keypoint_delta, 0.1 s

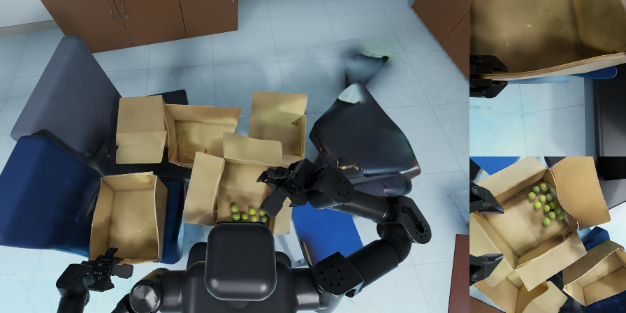R 107 894 308, -38 90 19, -73 -42 54, 57. L -524 1266 75, 7 98 19, -12 20 -97, 13. Camera 1370, 0 90 43, 100 0 0

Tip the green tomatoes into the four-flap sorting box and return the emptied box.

R500500500 L500500500503498511500503486
